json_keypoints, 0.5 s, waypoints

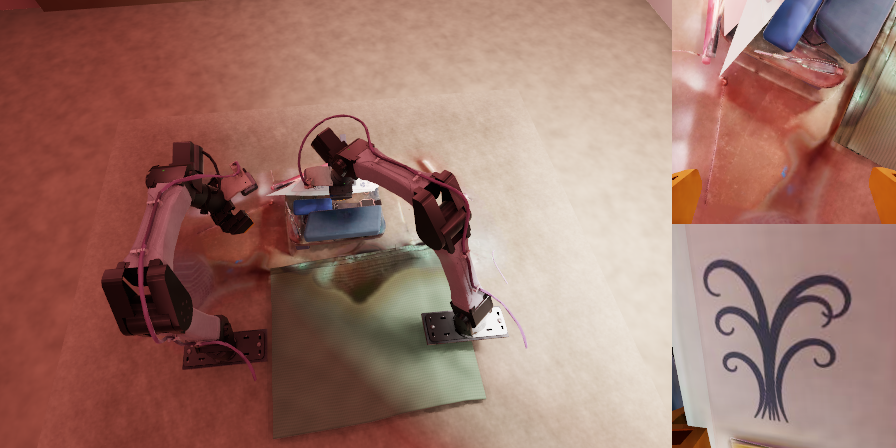R 421 -19 82, 37 9 -92, 93 -1 38, 55. L 311 241 170, 23 -41 -88, -87 -49 0, 91. Camera -161 27 948, 46 -3 -89, -9 -100 -2
{"right": {"points": [375.9, -29.6, 192.9, 386.0, -18.3, 68.0, 455.7, -18.8, 96.3]}, "left": {"points": [282.6, 289.6, 276.1, 262.2, 213.3, 169.9, 359.3, 268.1, 170.4]}}

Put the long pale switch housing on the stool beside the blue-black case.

{"right": {"points": [371.9, -31.2, 195.0, 390.7, -20.1, 73.8, 442.0, -19.8, 94.3]}, "left": {"points": [282.8, 289.4, 276.4, 262.4, 213.1, 170.1, 359.6, 268.3, 170.7]}}
